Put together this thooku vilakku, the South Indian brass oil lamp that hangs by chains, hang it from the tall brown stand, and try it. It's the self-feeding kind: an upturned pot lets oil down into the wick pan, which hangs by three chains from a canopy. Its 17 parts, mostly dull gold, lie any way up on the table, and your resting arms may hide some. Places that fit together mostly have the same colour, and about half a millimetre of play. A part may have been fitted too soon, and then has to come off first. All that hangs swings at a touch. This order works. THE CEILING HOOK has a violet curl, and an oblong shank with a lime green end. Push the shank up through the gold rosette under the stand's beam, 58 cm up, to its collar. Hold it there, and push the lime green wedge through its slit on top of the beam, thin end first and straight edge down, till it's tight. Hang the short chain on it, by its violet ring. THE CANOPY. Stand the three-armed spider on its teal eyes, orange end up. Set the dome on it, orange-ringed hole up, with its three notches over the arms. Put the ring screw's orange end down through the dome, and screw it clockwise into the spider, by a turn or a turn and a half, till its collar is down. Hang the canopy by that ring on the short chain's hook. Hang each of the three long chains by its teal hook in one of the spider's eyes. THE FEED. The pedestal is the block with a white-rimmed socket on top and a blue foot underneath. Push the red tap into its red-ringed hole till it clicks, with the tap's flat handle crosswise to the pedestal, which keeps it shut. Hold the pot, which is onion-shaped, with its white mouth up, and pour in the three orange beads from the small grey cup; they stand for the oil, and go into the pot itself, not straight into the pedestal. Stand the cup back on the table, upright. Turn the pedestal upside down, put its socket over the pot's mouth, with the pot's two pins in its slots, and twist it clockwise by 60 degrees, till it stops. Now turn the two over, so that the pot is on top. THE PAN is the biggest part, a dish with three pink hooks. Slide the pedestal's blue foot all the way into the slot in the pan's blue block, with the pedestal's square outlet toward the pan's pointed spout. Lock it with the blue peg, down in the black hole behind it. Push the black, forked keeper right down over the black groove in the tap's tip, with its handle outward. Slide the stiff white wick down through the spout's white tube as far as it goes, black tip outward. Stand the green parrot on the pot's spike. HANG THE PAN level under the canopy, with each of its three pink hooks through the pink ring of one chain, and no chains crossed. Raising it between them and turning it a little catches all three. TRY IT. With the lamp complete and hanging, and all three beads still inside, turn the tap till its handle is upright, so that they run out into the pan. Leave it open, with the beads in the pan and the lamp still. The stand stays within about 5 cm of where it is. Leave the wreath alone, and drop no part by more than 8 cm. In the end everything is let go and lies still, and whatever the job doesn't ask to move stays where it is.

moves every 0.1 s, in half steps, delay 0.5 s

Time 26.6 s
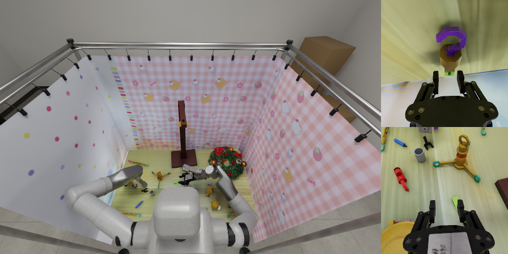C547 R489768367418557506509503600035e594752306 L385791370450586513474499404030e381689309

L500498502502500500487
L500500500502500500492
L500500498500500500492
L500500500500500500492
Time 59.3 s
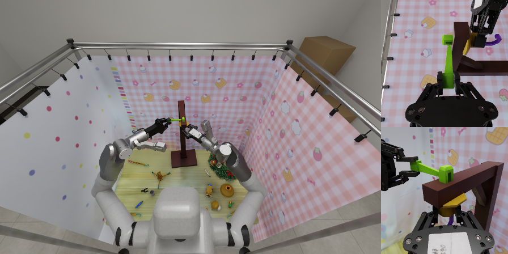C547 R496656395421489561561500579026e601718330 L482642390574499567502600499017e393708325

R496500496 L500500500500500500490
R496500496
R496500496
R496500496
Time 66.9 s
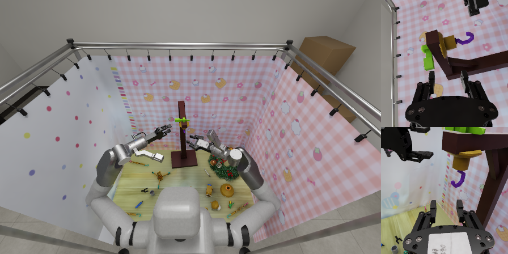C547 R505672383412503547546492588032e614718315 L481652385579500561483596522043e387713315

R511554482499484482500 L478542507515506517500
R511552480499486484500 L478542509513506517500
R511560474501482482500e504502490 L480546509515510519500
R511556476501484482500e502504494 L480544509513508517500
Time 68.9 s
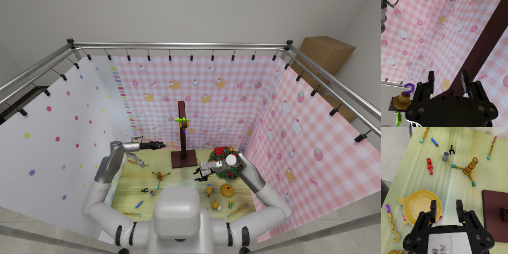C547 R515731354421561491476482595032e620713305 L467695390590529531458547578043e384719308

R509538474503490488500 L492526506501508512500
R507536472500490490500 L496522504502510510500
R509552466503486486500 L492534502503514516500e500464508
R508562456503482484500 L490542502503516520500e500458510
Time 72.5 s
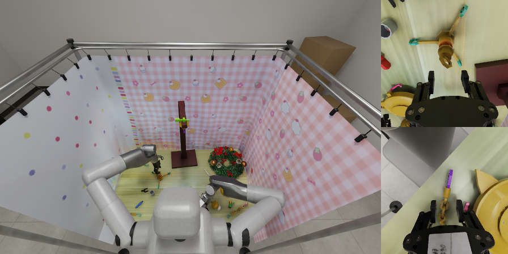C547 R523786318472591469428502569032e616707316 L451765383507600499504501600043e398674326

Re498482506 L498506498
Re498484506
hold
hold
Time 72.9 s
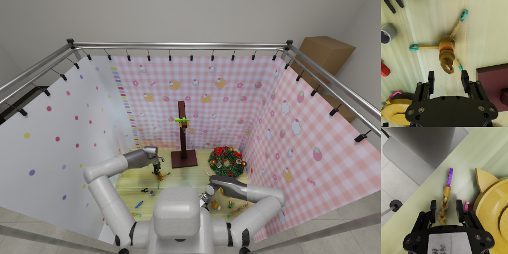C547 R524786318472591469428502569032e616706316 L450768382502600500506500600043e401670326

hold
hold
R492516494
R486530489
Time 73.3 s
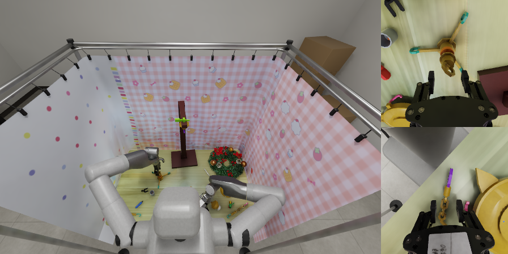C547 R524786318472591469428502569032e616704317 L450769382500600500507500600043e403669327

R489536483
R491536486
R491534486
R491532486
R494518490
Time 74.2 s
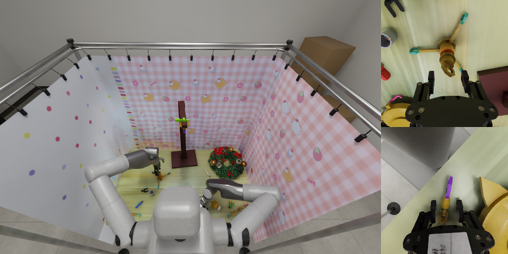C547 R520794316472591470428501570032e613708320 L450769382500600500507500600043e403669327

R502500498498500500489
R502500498500500500489
R502502502500500498489
R502468508
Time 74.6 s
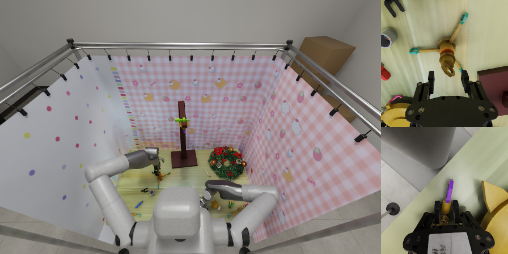C547 R520796315472591470428501569015e612709321 L450769382500600500507500600043e403669327

R499434516
R496422536
R498426548
R498426552
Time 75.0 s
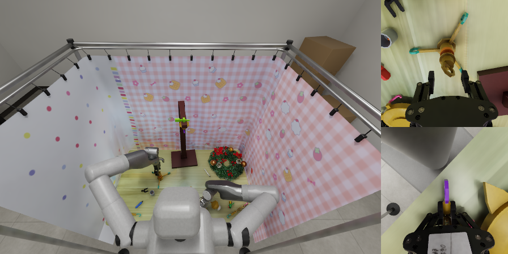C547 R520796314472591470428501569011e612709321 L450769382500600500507500600043e403669327

R498426554
R498426552
R496426552
R495456532e494466506
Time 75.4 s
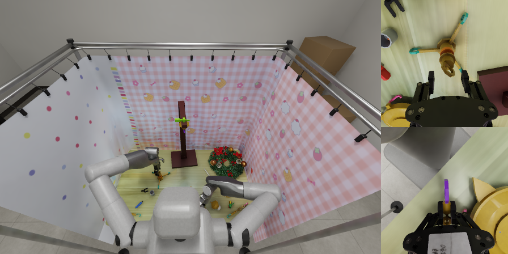C547 R520784317473591468427503569011e613705321 L450769382500600500507500600043e403669327

R495486514e498478504
hold
hold
hold
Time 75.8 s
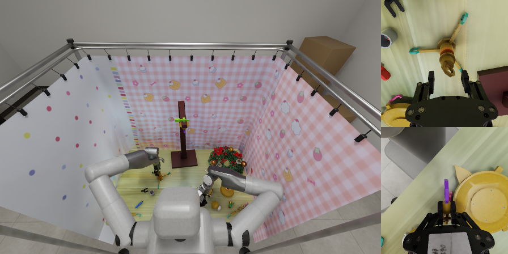C547 R520770326473591468428503569011e613699322 L450769382500600500507500600043e403669327

R489464520495506514490
R482432539489512528490
R483418559489518532490
R485418557487518531490
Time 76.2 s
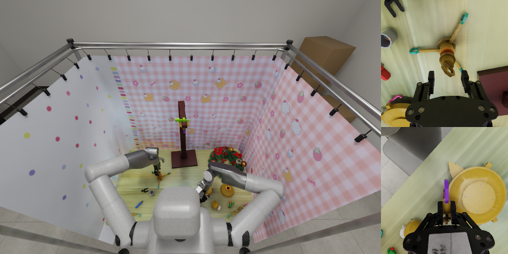C547 R520766329473591470428502570011e612695322 L450769382500600500507500600043e403669327

R486418555487518531490
R486420555487518531490e506490490
R486420553487516531490e502490494
R488420556487518529490
R486418555485518529490
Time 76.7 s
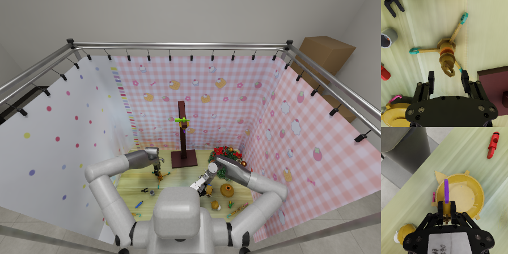C547 R516753336454582465433495574011e614695319 L450769382500600500507500600043e403669327

R486418553485516531490
R484420551487516531490
R482420549487514531490
R482420549487514531490
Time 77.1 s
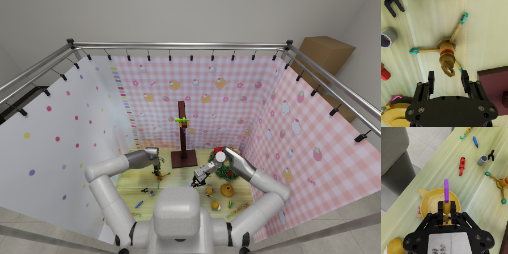C547 R511736346433564463444490582011e615694318 L450769382500600500507500600043e403669327

R482422549485516531490
R482420549485516531490
R482420549487514529490
R482420549487514531490
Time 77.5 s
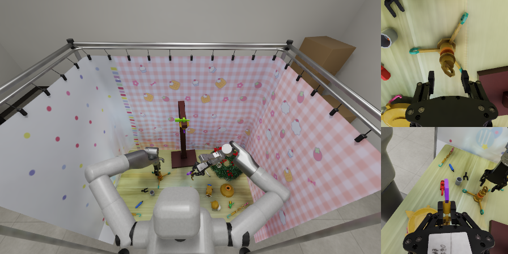C547 R508719356417543465457488589011e615695319 L450769382500600500507500600043e403669327

R480418549485514531490
R482420547485514531490
R482420545487514531490e483528519
R482422547487514531490e481532519
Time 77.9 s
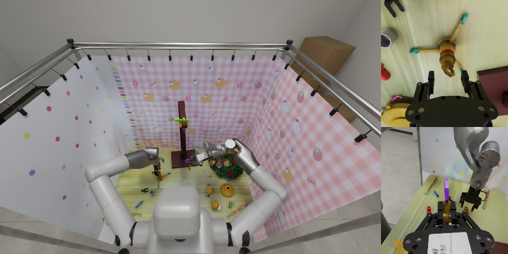C547 R504701366406519472470489595011e613697321 L450769382500600500507500600043e403669327

R482418547485512531490
R489454526491506518490
R496486504498502506490
hold
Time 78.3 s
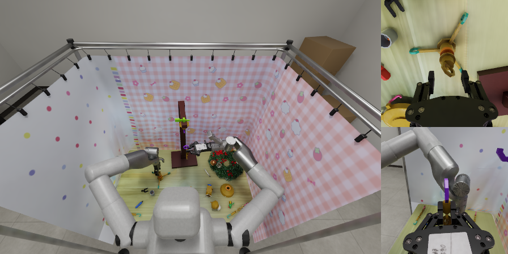C547 R501684377402494482482494598011e611699324 L450769382500600500507500600043e403669327

hold
hold
hold
hold
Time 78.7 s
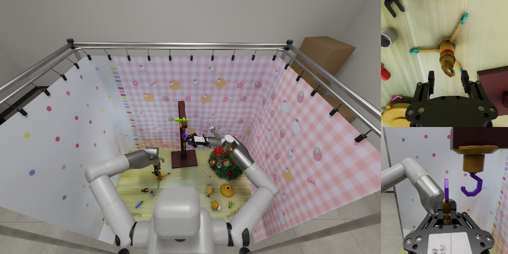C547 R498672384403477490490500599011e608703327 L450769382500600500507500600043e403669327

hold
R499502514500500502490
R497502526500498504490
R491502530
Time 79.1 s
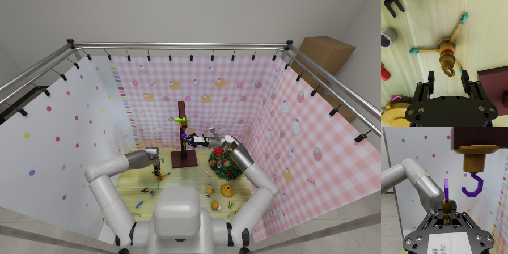C547 R497672384403477490490500599011e607703327 L450769382500600500507500600043e403669327

R489502528
R491502516
R491502514
R491504514
R491504516
R492502508
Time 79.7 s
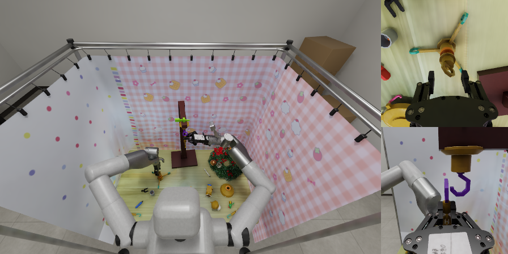C547 R498672389404475490490500599011e605703330 L450769382500600500507500600043e403669327

R492506502
R492512498
R494514498
R494516498
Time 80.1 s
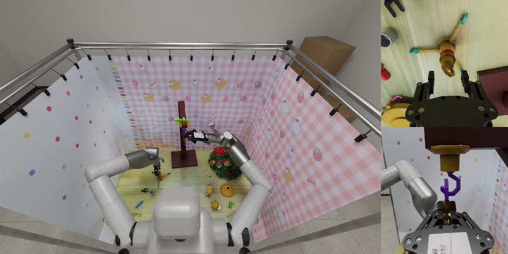C547 R497672392404475490490500599011e603703332 L450769382500600500507500600043e403669327

R494514500e494516504
R494510498e494514504
R494502498
R494500498
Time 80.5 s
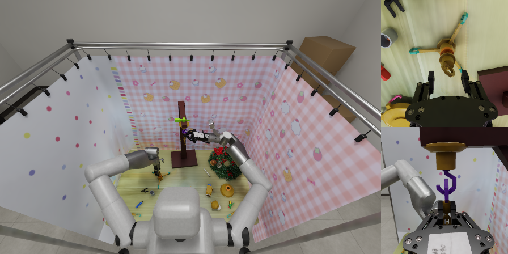C547 R497673393404475490490499599011e602704333 L450769382500600500507500600043e403669327

R494500498
R494500498
R494502496
R496502498
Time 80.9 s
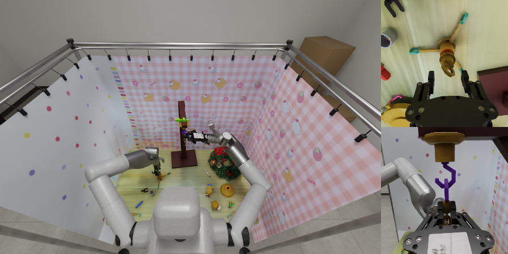C547 R497675393404475490490500599011e601706333 L450769382500600500507500600043e403669327

hold
hold
hold
hold
R500500500500500500514
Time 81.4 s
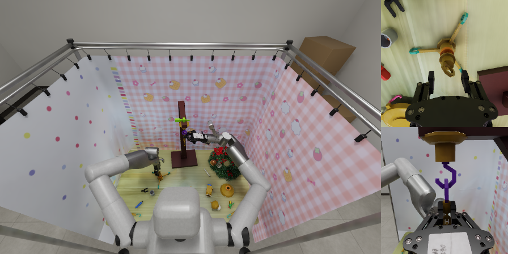C547 R497675393404475490489500599011e601706333 L450769382500600500507500600043e403669327

R500500500500500500512
R500500500500500500510
hold
hold
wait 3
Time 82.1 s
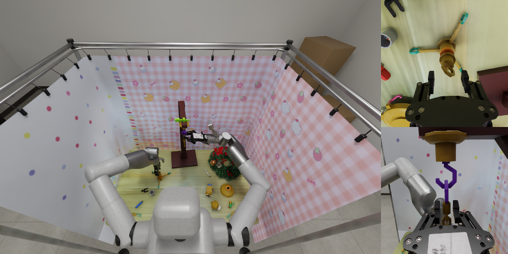C547 R496675393404475489489500599021e601706333 L450769382500600500507500600043e403669327

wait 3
L498518502500498500492
L498532502500498500492
L498526500498498500494
L500522500
L500522502
L500522498e508502506
L500514498e508496504
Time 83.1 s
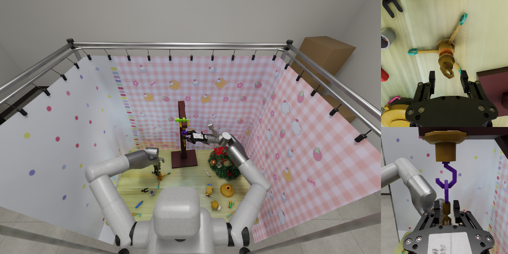C547 R496675393404475489489500599022e601706333 L450770382500600501506499600039e403670328

L498510502
L500510502
L500514500
L500516498
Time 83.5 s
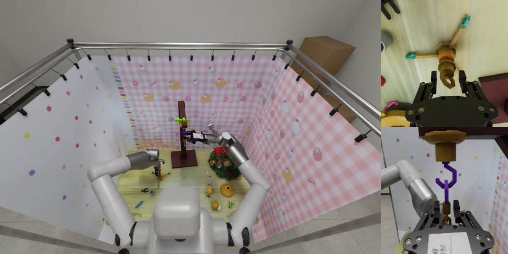C547 R496675393404475489489500599022e601706333 L449775382500600500505500600036e403672329

L500514500
L500508500500500500475
L500504500500500500475
L500502500500500500484
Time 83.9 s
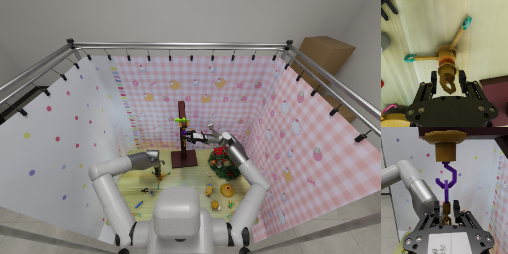C547 R496675393404475489489500599022e601706333 L449778382500600500505500600036e404672330

L500502500500500500489
L500502500500500500489
L500502500500500500489
L500502500500474500490
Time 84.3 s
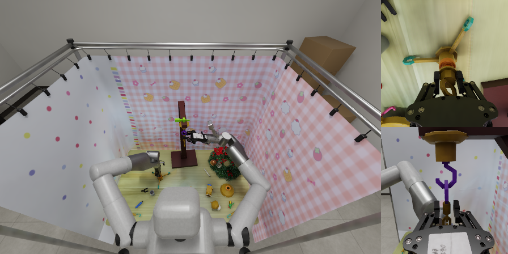C547 R496675393404475489489500599022e601706333 L449779382500600500505500600024e404673330

L500502500500448500490
L500502498500442498490
L500502498500442498490
L500502498498450498490
L500502498498460498490
L500504498498466498490e496512500
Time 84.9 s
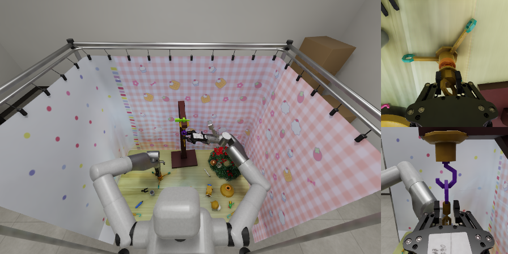C547 R496675393404475489489500599022e601706333 L450779383499600501492499600022e404675331

L500504498500470500490e500504500
L496504498500474502490
L496502496498474500490
L498502496498472498490e504488500
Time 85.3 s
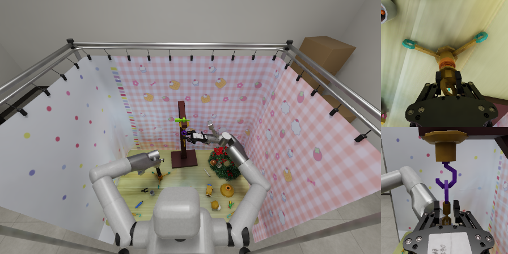C547 R496675393404475489489500599022e601706333 L449779383499600501455499589022e401680330

L496502498498474500490
L496502498500474502490
L496502498500472502490
L496500498500470502490e522460503
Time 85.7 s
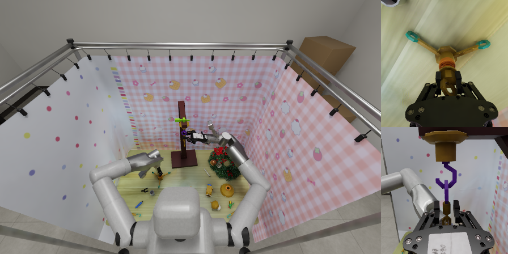C547 R496675393404475489489500599022e601706333 L450779383500600501436499577022e400683330

L496500498498468500490e524460503
L494500498500468502490
L494500500500466502490
L494502500500460502490
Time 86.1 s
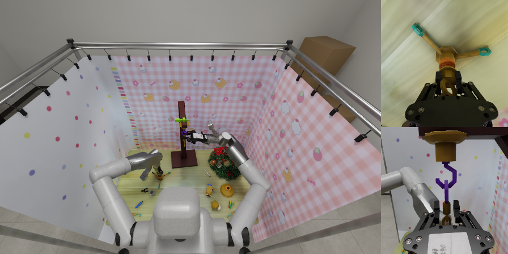C547 R496675393404475489489500599022e601706333 L450779383500600501422500562022e401680330

L494502500500456502490e492508498
L494500500500450502490e484518495
L500502498500442498490
L502502498500438498490
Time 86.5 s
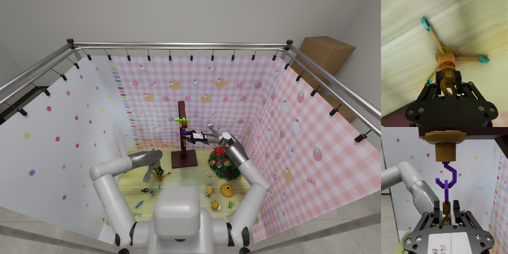C547 R496675393404475489489500599022e601706333 L450779383501600500409501541022e404674331

L500502498500438500490e482522495
L498500498500438500490e480528495
L502502496498436496490
L502502496498438498490
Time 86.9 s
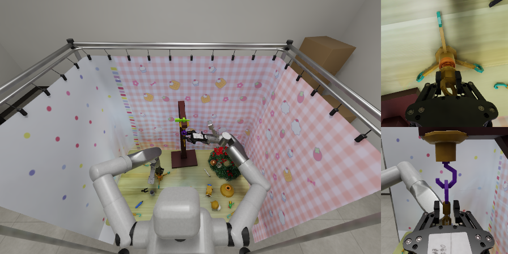C547 R496675393404475489489500599022e601706333 L449779383500600500400499507022e404674330

L502502496500438500490
L502502496500440500490
L500502496500440498490
L500502498500438498490
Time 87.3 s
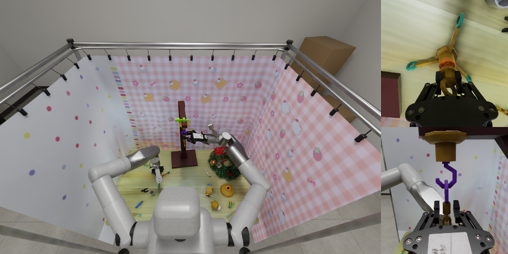C547 R496675393404475489489500599022e601706333 L449779383499600501408500461022e402677330

L500502498498438498490
L500502496498440500490
L500504498500440500490
L500504498500440500490
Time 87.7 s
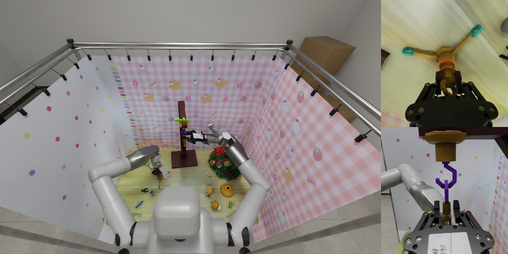C547 R496675393404475489489500599022e601706333 L449778383499600501435500424022e401677330

L500504498500438498490
L500504498500438498490
L500504496500440500490
L500504496498448500490
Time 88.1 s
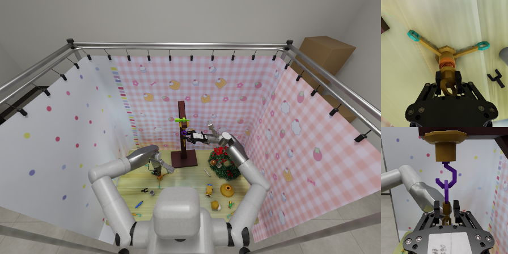C547 R496675393404475489489500599022e601706333 L449778383500600500476500403022e400679330

L500504496498456498490
L500504498498464498490
L500504496498468498490
L496502496500474502490
